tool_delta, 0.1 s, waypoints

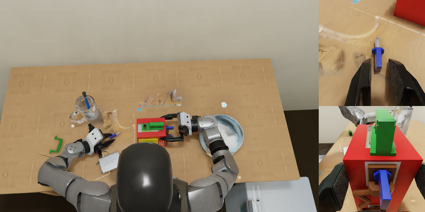R 18 930 303, -99 13 -4, -4 2 100, 72. L -183 1030 297, 72 51 47, 55 -1 -84, 21. Camera 1046, 1 92 39, 100 -1 0

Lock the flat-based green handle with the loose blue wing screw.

R500501500499500500460 L498498505501500501499
